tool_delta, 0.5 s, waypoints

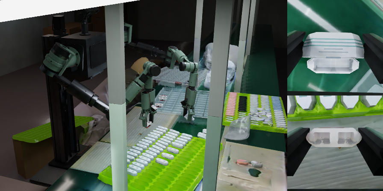R 25 766 1638, 0 100 1, -57 1 -82, 54. L 276 824 1844, -10 99 -4, -25 1 97, 63. Camera 846, 0 34 94, 100 0 0

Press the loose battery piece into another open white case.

R501500499499500499496 L588486476528452549496
